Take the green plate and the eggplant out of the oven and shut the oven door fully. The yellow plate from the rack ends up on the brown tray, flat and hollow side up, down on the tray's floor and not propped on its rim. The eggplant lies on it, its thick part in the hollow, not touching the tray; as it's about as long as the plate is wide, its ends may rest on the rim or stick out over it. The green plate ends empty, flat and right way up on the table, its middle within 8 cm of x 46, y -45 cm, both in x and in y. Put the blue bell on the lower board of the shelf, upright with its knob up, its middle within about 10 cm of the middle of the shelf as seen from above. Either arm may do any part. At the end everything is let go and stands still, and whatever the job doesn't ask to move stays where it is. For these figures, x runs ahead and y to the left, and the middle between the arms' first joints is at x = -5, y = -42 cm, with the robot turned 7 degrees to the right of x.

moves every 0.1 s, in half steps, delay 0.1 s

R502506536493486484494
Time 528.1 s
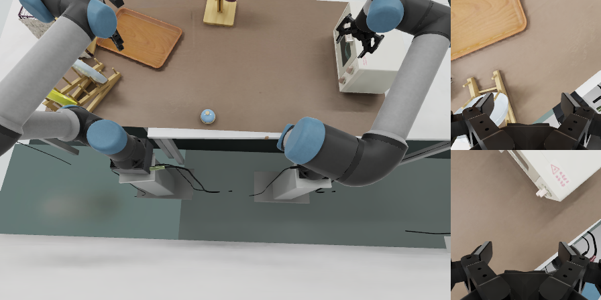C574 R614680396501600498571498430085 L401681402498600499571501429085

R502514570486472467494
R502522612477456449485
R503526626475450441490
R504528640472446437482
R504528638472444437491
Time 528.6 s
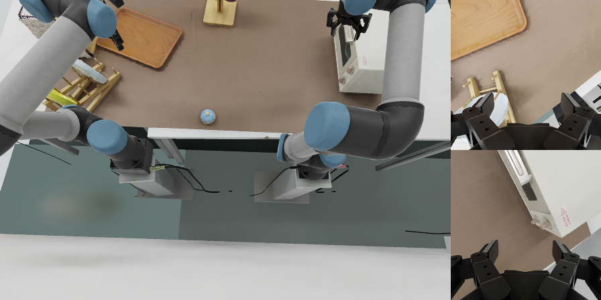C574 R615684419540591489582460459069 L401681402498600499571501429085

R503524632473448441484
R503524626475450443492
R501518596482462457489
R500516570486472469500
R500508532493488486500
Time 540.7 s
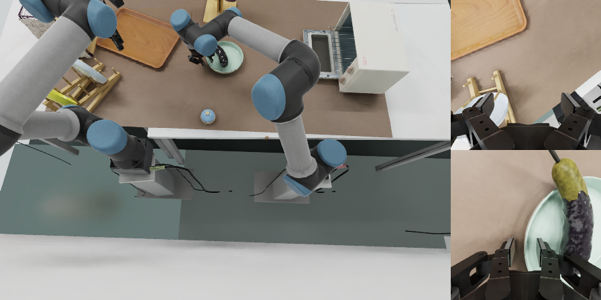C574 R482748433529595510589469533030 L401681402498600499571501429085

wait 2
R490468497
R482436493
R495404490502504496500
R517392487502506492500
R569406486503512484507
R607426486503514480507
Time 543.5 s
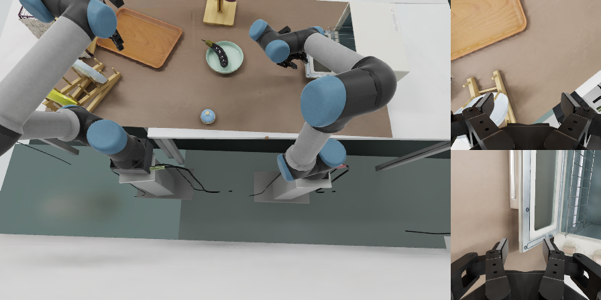C574 R591734421577564496564423497046 L401681402498600499571501429085

R516518501
R530536500
R542552498
R542552498
R548538497
R550522497
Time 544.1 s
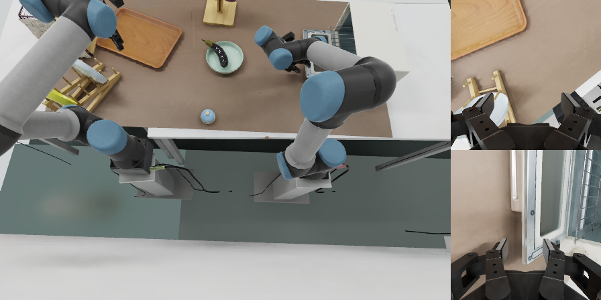C574 R599743421576564496564423497046 L401681402498600499571501429085

R548508497
R542504498
R528478498
R518456499
R510432499500500500490
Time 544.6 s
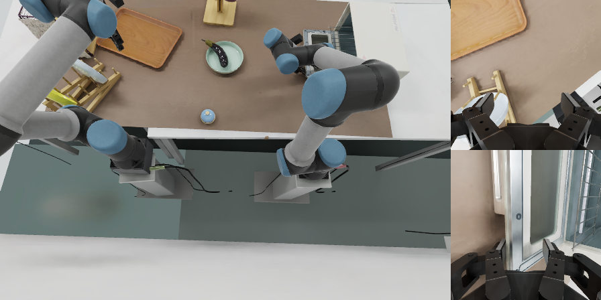C574 R606740420577564496564423497046 L401681402498600499571501429085

R510424501500500500490
R516418501500500500485
R526420501500502500494
R538424500500502500494
R544426500
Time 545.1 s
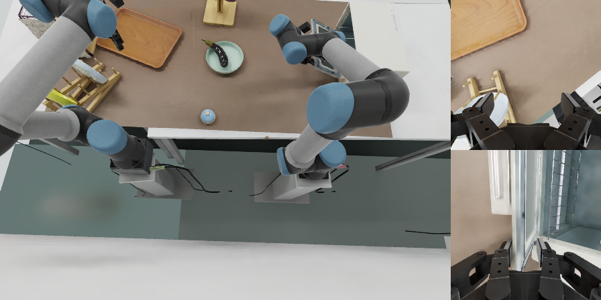C574 R611723420576564495564424497030 L401681402498600499571501429085

R552432499
R558438499
R560448501
R558456501
R554466499
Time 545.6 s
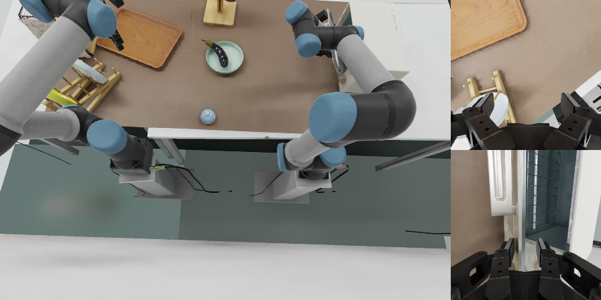C574 R623711419576564495564424497030 L401681402498600499571501429085

R552474499
R542476498502500500511
R536474498500500500511
R534478498500500500515
R536486498500500500505
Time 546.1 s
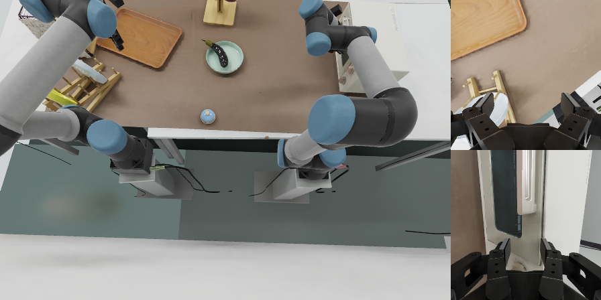C574 R632705419576564495564424497041 L401681402498600499571501429085

R538494498500500500505
R536498498
R524500499
R510500499
hold
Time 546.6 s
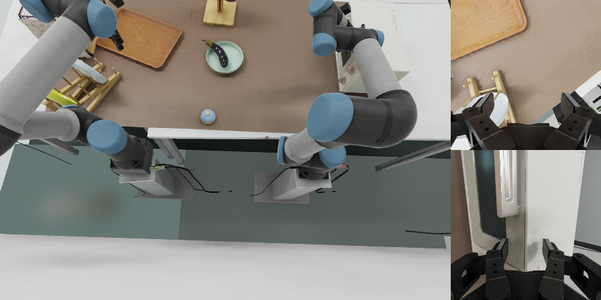C574 R638704419576564496564423497045 L401681402498600499571501429085

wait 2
R472490502 L474498493499480516494
R444478501 L447496485496460532494
R418454501503500514500 L421494478495440548487
R416442499504500528500 L414492475495436552493
R418428497504500542500 L410492475495432554486
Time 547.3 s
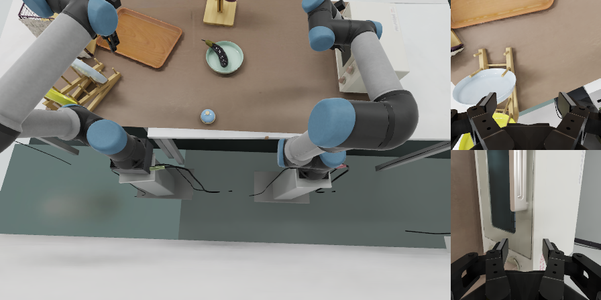C574 R626698418571570496570429496045 L389680398474596491587519455072

R422426494503500546500 L412490475495432554493
R440436495502500538500 L412492475495432554486
R456450496502500528500 L410490473495432554493
R480476499501500512500 L410492473495430554485
R492488500 L410490475495430554492
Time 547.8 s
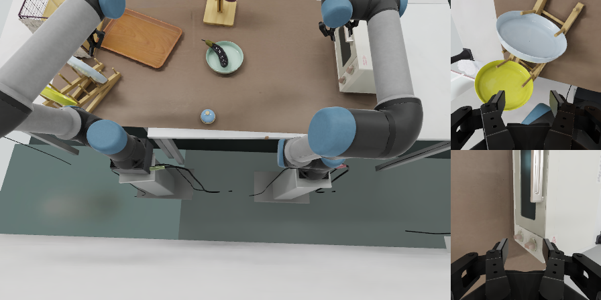C574 R614685417550587497587450496045 L368679391447577465582557501057

L412490475493430556486
L412490473493432556492
L414492473495432554486
L416492475495434552493
L435492482496448540490
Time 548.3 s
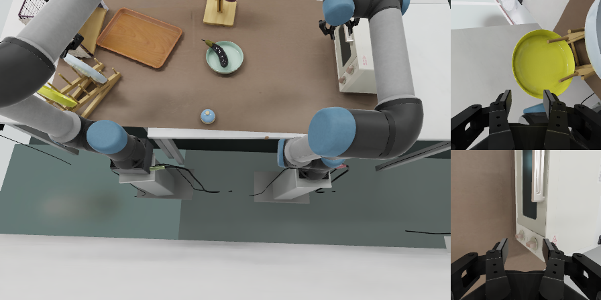C574 R614685417550587497587450496045 L348677385448550431540586533035

L451494487496462530500
L476498493499482516500
L488500497498492508500
hold
hold
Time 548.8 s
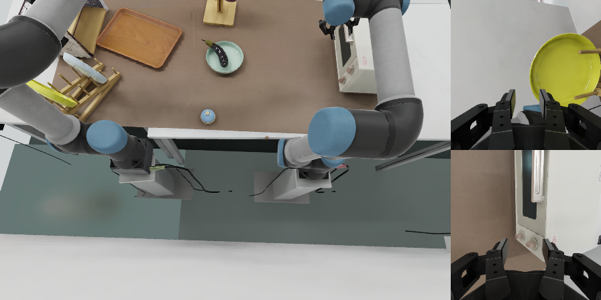C574 R614685417550587497586450496045 L342676383453542422522591536032

hold
L485514477506498498500
L469528454510496493500
L458542432512496493500
L456544428512496493500
L460542432508498496500
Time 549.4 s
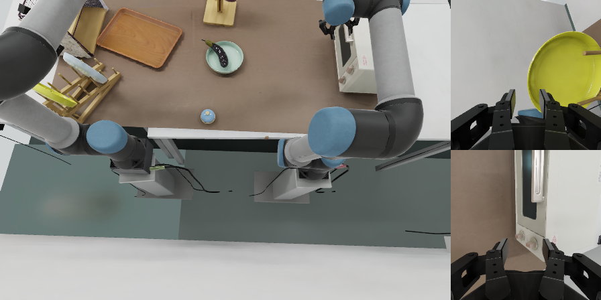C574 R614685417550587497586450496045 L336683373457548424524587542032

L464538438
L475528453
L480522463
L489510481500500500468
L494506492500500500468
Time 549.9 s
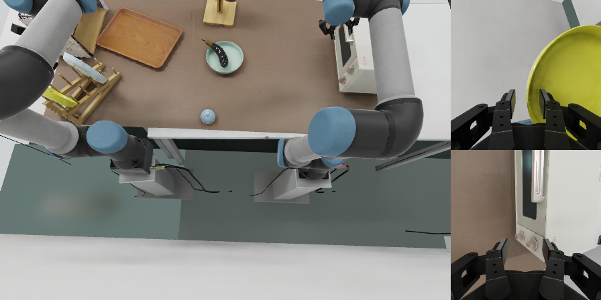C574 R614685417550587497586450496045 L330689363458550425525587544030

L498500498500500500470
L500500498500498500485
hold
L500500500500500500495
L500500500500500500495
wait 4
L498478498
L498454496
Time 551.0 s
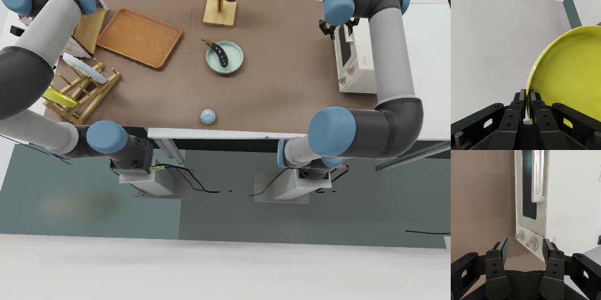C574 R614685417550587497586450496045 L330688363458550424525587543005

L496418492
L495396490
L500386502512500493495
L509390516523500487495
L524420541545500475495
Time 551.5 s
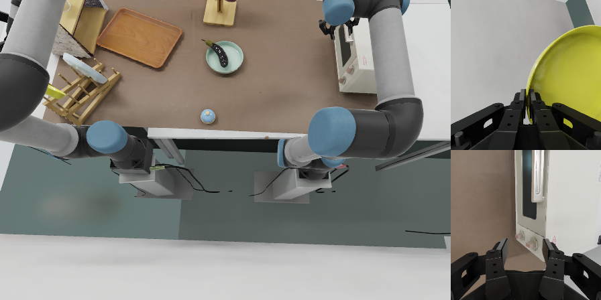C574 R614685417550587497586450496045 L330666363460556428528583549005

L533448558556500471495
L542474574564500466496
L544480576564500464496
L555496589562500464496
L562506603562500466496
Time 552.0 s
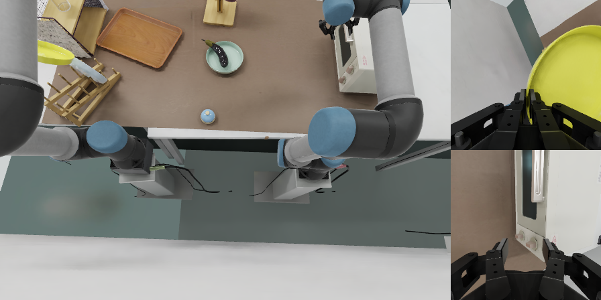C574 R614685417550587497586450496045 L340659379480591464544541579005

L571530616551500473496
L573546618543500478496
L573560618533502480496
L573562618533502482496
L571568616529502482496
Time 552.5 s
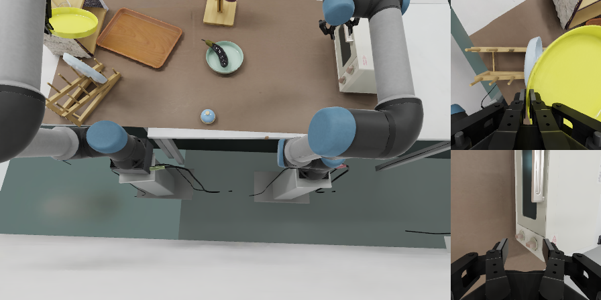C574 R614685417550587497586450496045 L356669406498600497549503587005

L573574614529500484496
L566586606525500485496
L564594601523500487496
L557608589517500489496
L555614583516500491496
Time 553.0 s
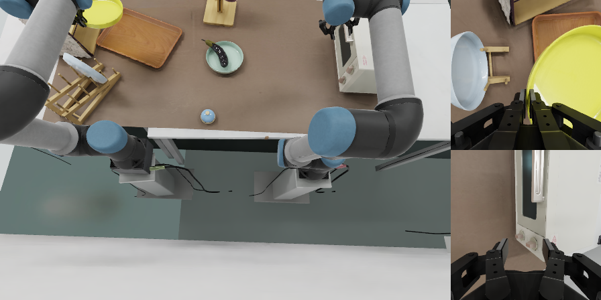C574 R614685417550587497586450496045 L371689431510598518548479585005

L546626570512500493496
L542632562510500493496
L535638552506500496496
L535640550
L531632544502502498496
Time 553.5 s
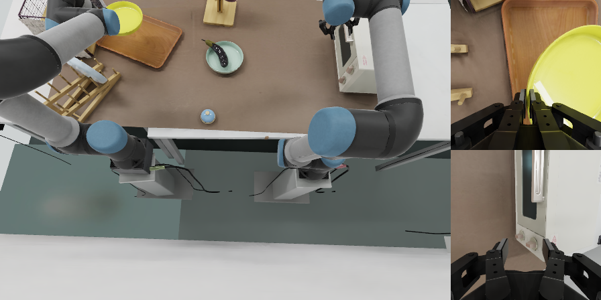C574 R614685417550587497586450496045 L379718445514596526546471584005

L528624540502502498496
L522592529
L517568519502500500496
L508532508
L504516502
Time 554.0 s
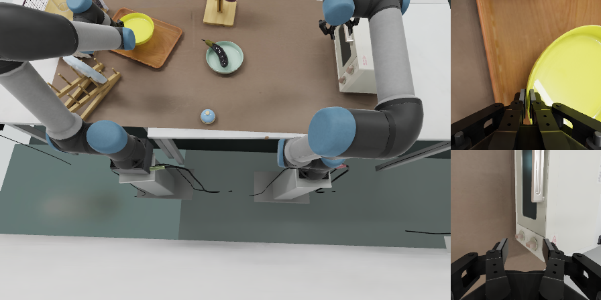C574 R614685417550587497586450496045 L384738452515595527546469583005

hold
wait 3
L500522500
L500542500
L500548500
L500536500
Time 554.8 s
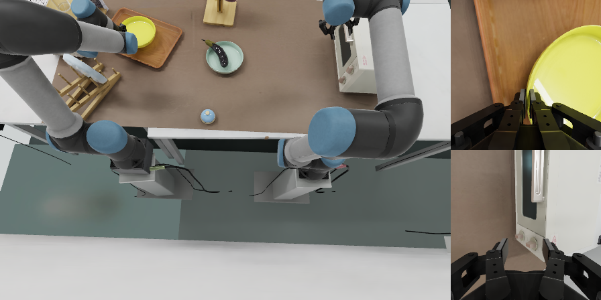C574 R614685417550587497586450496045 L384744452515595527547469583005

L500518500500500500522
L500508500500500500522
L500500500500500500521
L500500500500500500510
hold
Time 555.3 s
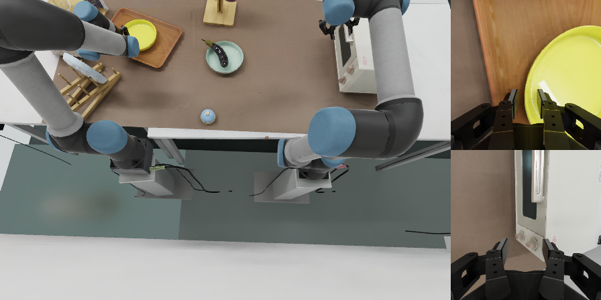C574 R614685417550587497586450496045 L384746452515595527547469583026

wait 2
L493466490
L489430481
L496392470500502500500
L508382467498504500500
L561404475496510504506
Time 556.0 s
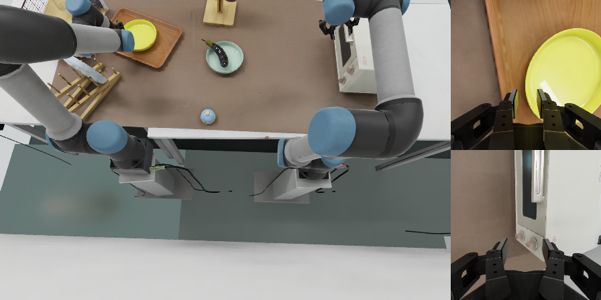C574 R614685417550587497586450496045 L383731447515595526548470583026

L605432484494516506506
L644470492494520508510
L650482498492520506500
L656494499492520508509
L654494501492520508500
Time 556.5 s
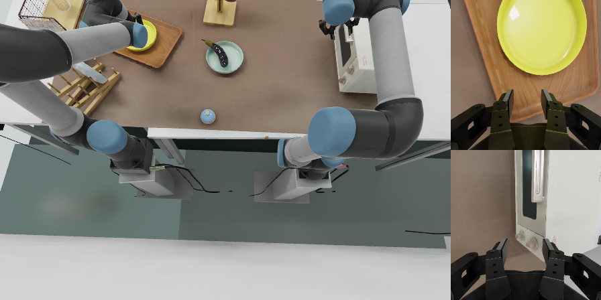C574 R614685417550587497586450496045 L413722444512598518560478577037

L654496499492520508508
L654498499492520506500
L654498499492520508509
L652498499492520508505
L654498499492520508510
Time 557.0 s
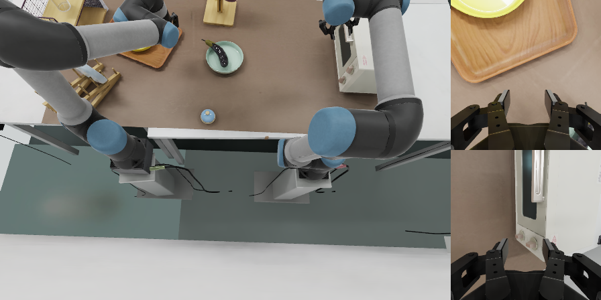C574 R614685417550587497586450496045 L448722444508599511573487567050

L654498499492520508505
L654498499492522508509
L654498499490522509500
L644498500492520506508
L636500498492518506500
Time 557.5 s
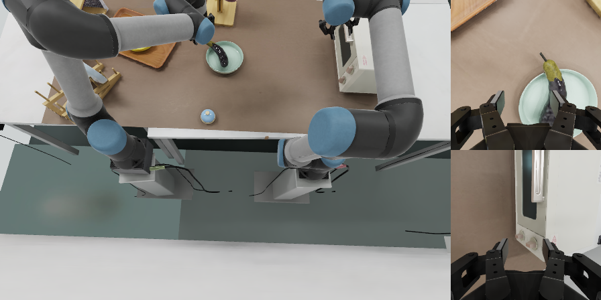C574 R614685417550587497586450496045 L483722443503600503584496554059

L600500498494512506505
L574500500496510504500
L534498500
L516498501
hold
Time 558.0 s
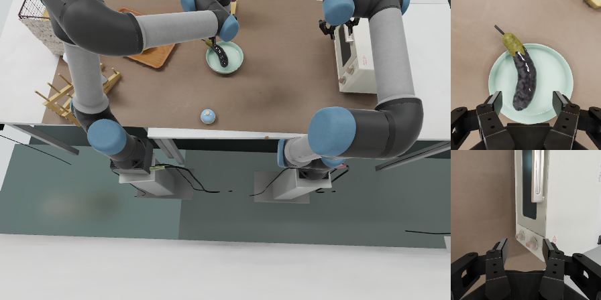C574 R614685417550587497586450496045 L498722443500600500588500548064

hold
L502530498
L504560494500504500500
L504588492
L504594492498506500500
L502588494
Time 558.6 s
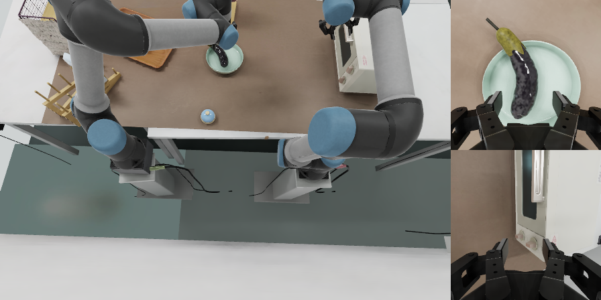C574 R614685417550587497586450496045 L499735442500600500589500546064

L502578496
L500558498
L500548500
L500524500500500500460
L500512500500500500460
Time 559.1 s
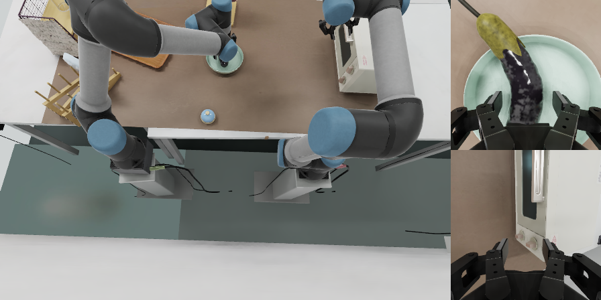C574 R614685417550587497586450496045 L499748442500600500589500545063

L498502498500500500460
L498502500500500500460
L498502500500500500460
L500500500500500500461
L500500500500500500461
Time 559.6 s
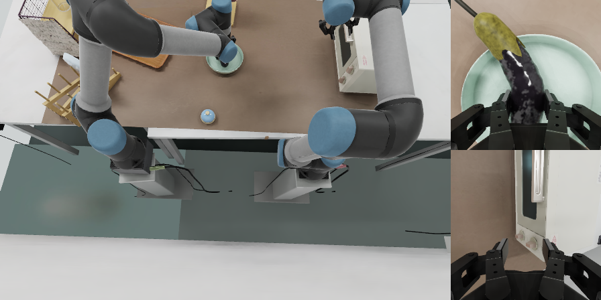C574 R614685417550587497586450496045 L499748442500600500589500545038

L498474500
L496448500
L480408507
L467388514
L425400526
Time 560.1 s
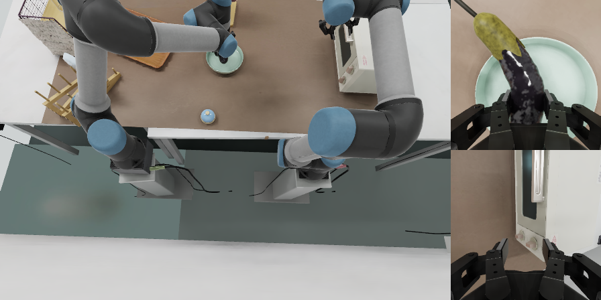C574 R614685417550587497586450496045 L496735442500600499589501545040

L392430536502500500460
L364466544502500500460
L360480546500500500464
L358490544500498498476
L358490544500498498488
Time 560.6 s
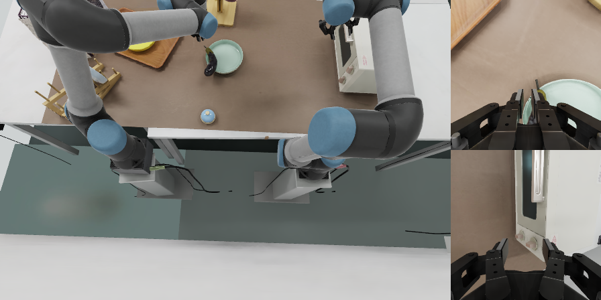C574 R614685417550587497586450496045 L468727451499600499589501545001

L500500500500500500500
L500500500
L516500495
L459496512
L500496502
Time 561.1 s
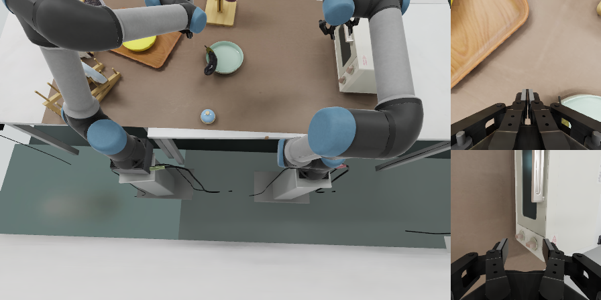C574 R614685417550587497586450496045 L461727453499600499589501545001

L500496502
L500496502
L500496502
L521490481502508498514
L544482459502518498511
L563478440502526498525
L567478436500530500514
